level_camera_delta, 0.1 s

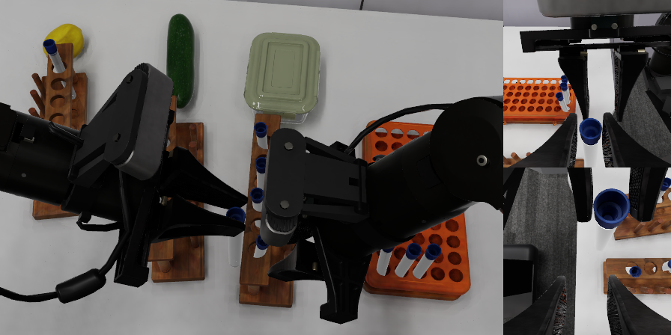R 30 483 184, -53 85 1, 8 4 100, 24. L -19 438 201, 87 48 -6, -7 1 -100, 15. Camera 739, 0 87 49, 100 0 0

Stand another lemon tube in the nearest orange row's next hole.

R500496504503501500501 L501500494498502499485
